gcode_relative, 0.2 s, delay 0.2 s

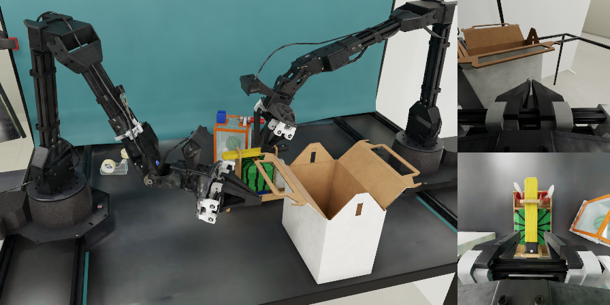R 18 -13 153, -1 45 -89, 100 2 0, 40. L -213 71 166, -46 -88 -12, -89 46 0, 0. Camera -811 277 627, 84 -21 -49, -24 -97 0

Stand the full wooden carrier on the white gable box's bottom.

T1 G91 G1 X0.3 Y-0.1 Z1.3 A0.0 B0.0 C0.0 S41.4
